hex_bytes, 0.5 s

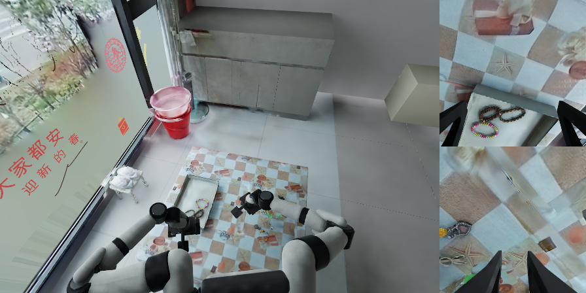R 113 1080 521, -5 100 1, -58 -3 81, 25. L -189 1000 381, -4 100 1, -99 -4 -11, 90. Camera 1148, -3 74 67, 100 3 0

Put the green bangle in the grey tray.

5355DA7C482A7D9794B3680080080080080080001C
